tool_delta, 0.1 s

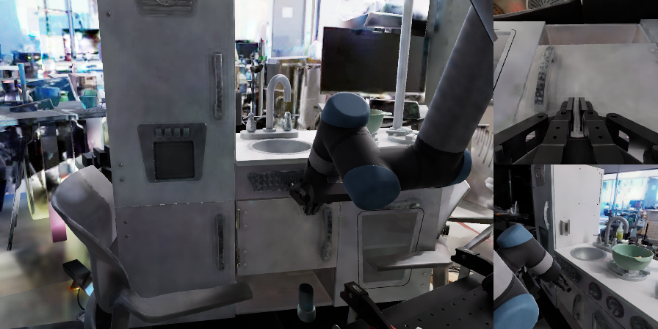R 141 334 864, -9 82 57, -99 0 -16, 7. Camera 494, 0 26 96, 100 0 0

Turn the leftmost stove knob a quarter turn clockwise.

R515495455506493482527
